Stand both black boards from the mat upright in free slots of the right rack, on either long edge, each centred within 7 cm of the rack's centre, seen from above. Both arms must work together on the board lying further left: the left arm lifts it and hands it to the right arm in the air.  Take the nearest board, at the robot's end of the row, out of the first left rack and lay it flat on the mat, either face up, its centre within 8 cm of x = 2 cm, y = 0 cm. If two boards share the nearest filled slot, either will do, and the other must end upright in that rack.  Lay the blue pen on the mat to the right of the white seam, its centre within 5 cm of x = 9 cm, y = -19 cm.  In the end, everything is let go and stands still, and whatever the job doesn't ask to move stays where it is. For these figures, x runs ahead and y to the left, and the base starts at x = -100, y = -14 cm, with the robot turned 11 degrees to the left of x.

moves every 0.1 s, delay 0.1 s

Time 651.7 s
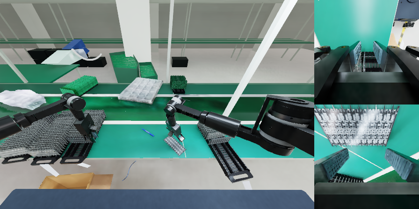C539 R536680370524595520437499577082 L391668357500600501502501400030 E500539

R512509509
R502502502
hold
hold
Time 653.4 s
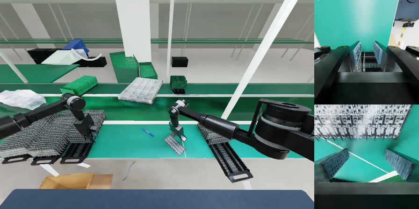C539 R543689376524595520437499578082 L391668357500600501502501400030 E500539

R499501499
R499501499
R499501499
R498501499
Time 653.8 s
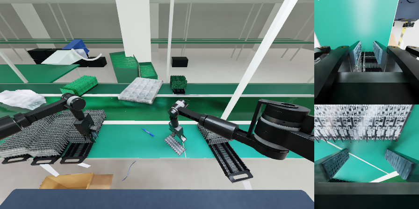C539 R542690375524595520437499578082 L391668357500600501502501400030 E500539

R498502499
R499501499
R499501499
R498502499
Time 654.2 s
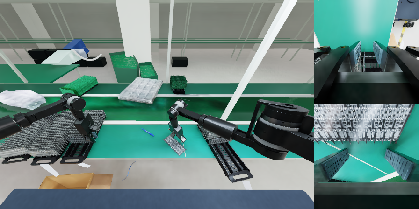C539 R542690375524595520437499578082 L391668357500600501502501400030 E500539

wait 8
R499500499
hold
R496500497500498500500
R493500495500497500500
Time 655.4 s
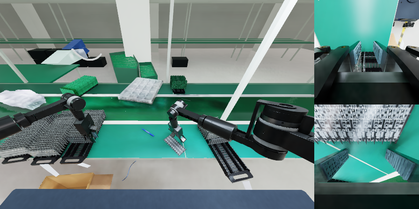C539 R541690375524595520436499577083 L391668357500600501502501400030 E500539

R493500495500497500500
R492500495500496500500
R492501495500496500500
R492500495500496500500
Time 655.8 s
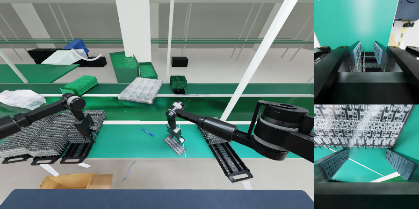C539 R538690373523595522432499574083 L391668357500600501502501400030 E500539

R492500494500495500500
R492501494500494500500
R493501496500493500500
R492500496500492500500
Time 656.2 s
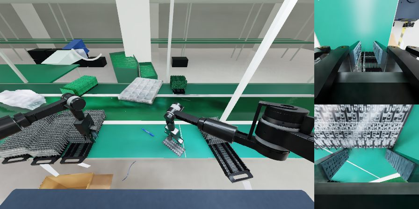C539 R534690371521595524426499568083 L391668357500600501502501400030 E500539

R492500495500492500500
R492501494500492500500
R493501494500492500500
R493500494500493500500
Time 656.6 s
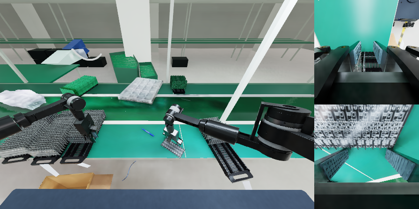C539 R531690369518595526418500558083 L391668357500600501502501400030 E500539

R493500494500493500500
R493501494499492500500
R493500493499492500500
R493500493500492500500
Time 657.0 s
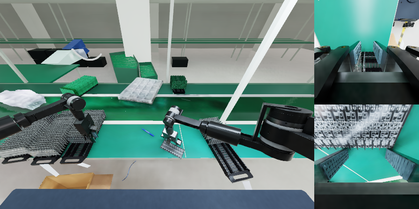C539 R527690366515595528412500548083 L391668357500600501502501400030 E500539

R494501493500493500500
R495501493500494500500
R495500492500496500500
R496500491
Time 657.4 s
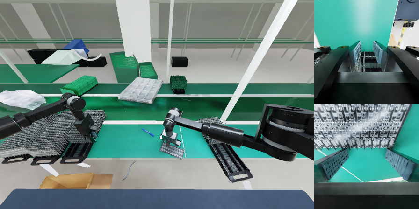C539 R525690363512595529408500539083 L391668357500600501502501400030 E500539

R496500491
R497500491
R497501491
R497501491
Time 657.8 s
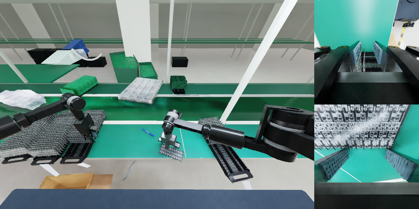C539 R523690359512595529408500538083 L391668357500600501502501400030 E500539

R498500493
R498500495
R499497498
R500494500
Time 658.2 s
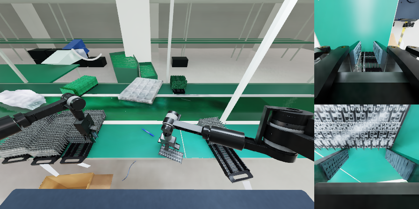C539 R522690357512595529407500538083 L391668357500600501502501400030 E500539

R497485492500500500492
R494476485500500500492
R491469475500500500477
R486465466500500500484
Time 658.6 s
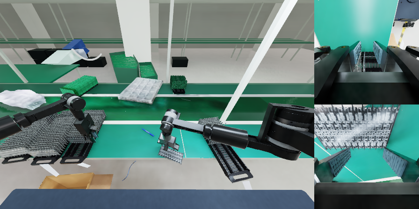C539 R520683351512595529408500538072 L391668357500600501502501400030 E500539

R486464464500499500474
R485463464501499500486
R492479481501500500490
R498495497
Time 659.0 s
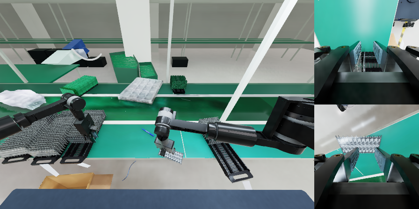C539 R515669338512595529408500539039 L391668357500600501502501400030 E500539

hold
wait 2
R507500501501499498500
R527498505504496492500
R550495509507494486500
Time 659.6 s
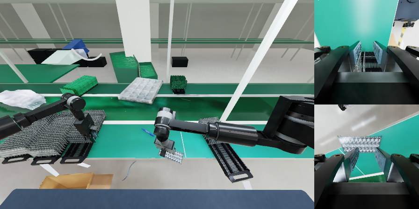C539 R517667337514594531407502537039 L391668357500600501502501400030 E500539

R566489512510493481500
R574480513513493479500
R574472509514495479500
R569466506514497480500
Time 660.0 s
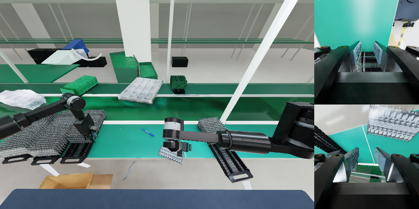C539 R541662341532583545407520529039 L391668357500600501502501400030 E500539

R557464501512498484500
R544470499509500488500
R527481499506500493500
R510493498502500498500
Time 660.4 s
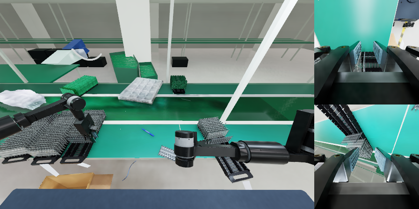C539 R567647342550562560413539532039 L391668357500600501502501400030 E500539

R502499500
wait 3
R501501500
R506503502501501499500
R512505504503501497500
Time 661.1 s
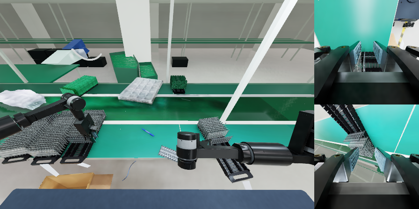C539 R569646342551561561414539533039 L391668357500600501502501400030 E500539

R517508505504501496500
R523510505504502496500
R528511504505502494500
R532511502506502492500
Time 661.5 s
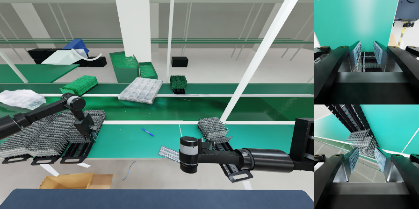C539 R577649345556554563417542537039 L391668357500600501502501400030 E500539

R535512499506502491500
R537510497506501490500
R537508493506500489500
R536506490506500488500
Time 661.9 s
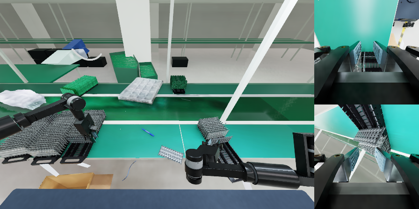C539 R592653344564539567425550543039 L391668357500600501502501400030 E500539

R534504487506499488500
R531501485506497487500
R527498483506496486500
R522496481505495487500
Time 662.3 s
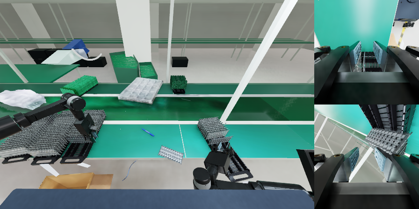C539 R605654340567522571433558546039 L391668357500600501502501400030 E500539

R517494481504495488500
R513493482504495489500
R508492483504494490500
R505493484503495492500
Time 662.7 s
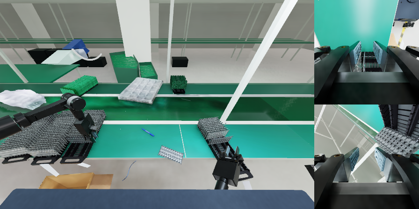C539 R613650332563502577442567546039 L391668357500600501502501400030 E500539

R502494487502496494500
R501496491501496495500
R501498495501498497500
R501500497
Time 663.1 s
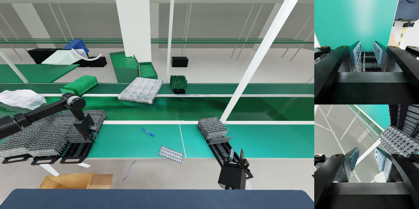C539 R614648327559495581445570545039 L391668357500600501502501400030 E500539

R500500499
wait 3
R493503504499497498500
R475511512497490492500
R450522519496481485500
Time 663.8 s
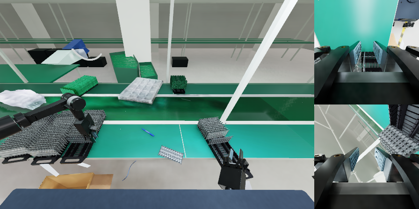C539 R613648327557494582445572543039 L391668357500600501502501400030 E500539

R426533518494474479500
R408544509493470474500
R396551493494467471500
R395558476494466470500
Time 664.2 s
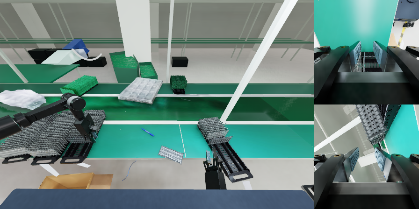C539 R577664334515489598464592515039 L391668357500600501502501400030 E500539

R405557464495469473500
R426548462497476478500
R457530473498485487500
R485513488499494495500
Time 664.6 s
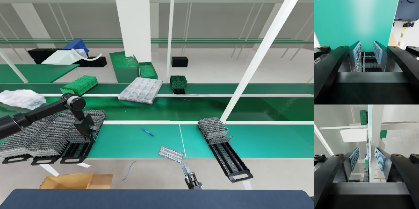C539 R541686321472499596498600501039 L391668357500600501502501400030 E500539

R498502498
hold
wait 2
R495501510
R487500531500501500500
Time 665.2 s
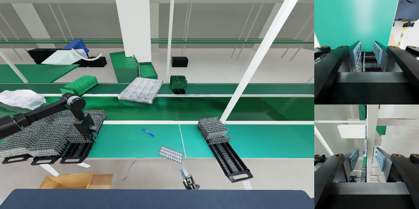C539 R539688320469500595500600500039 L391668357500600501502501400030 E500539

R485499535
R492498518
R499499504
hold
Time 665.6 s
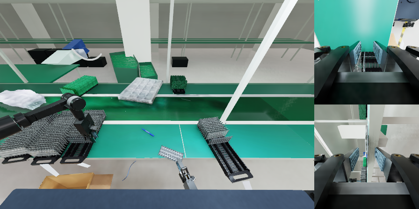C539 R534687330470499595500600501039 L391668357500600501502501400030 E500539

hold
hold
R500500500500500500460
R500500500500500500460
R500500500500500500472
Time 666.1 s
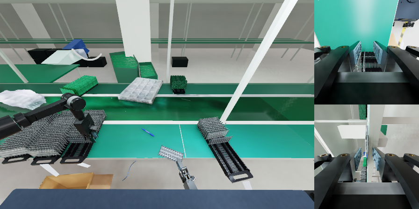C539 R534687330470499595500600501017 L391668357500600501502501400030 E500539

R500500500500500500493
hold
hold
hold
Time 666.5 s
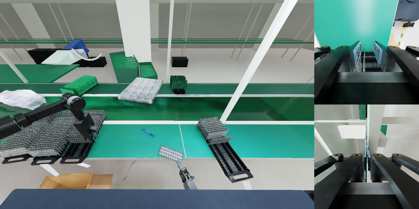C539 R534687330470499595500600501002 L391668357500600501502501400030 E500539

R500497500
R500494500
R500482500
R500472500
R501465500
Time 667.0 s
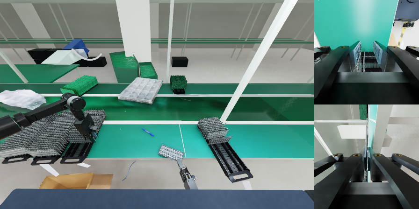C539 R534684329470500595501600500002 L391668357500600501502501400030 E500539

R501460500
R501477500
R500494500
hold
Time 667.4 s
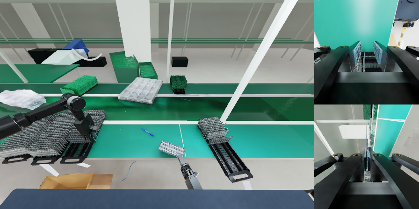C539 R534670329470499595500600501002 L391668357500600501502501400030 E500539

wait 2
R505497505500502502498
R520488518501507505498
R540477532502513509498
R558467542503519513498
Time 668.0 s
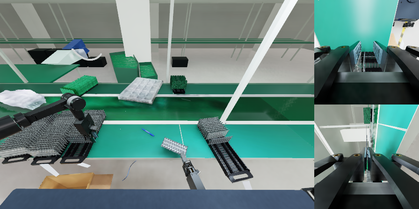C539 R541667334477497597495600502002 L391668357500600501502501400030 E500539

R573460546504523516498
R583455542506526519498
R591452533508528520498
R593451522509529521498
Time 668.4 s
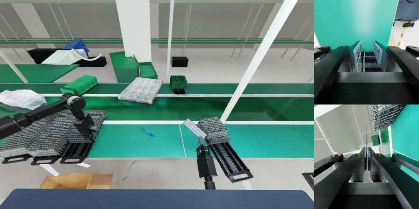C539 R574649352515489598471595515002 L391668357500600501502501400030 E500539

R590454508509529521498
R582456496509528520498
R571462485509526518498
R560466478509523515498
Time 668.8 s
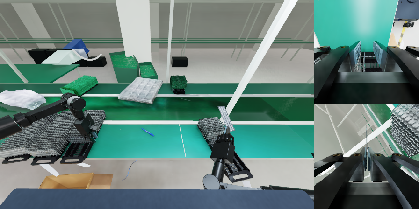C539 R611630353558488581456578543002 L391668357500600501502501400030 E500539

R548471474507520512498
R535477475506516509498
R524483480505512507498
R513491488502507504498
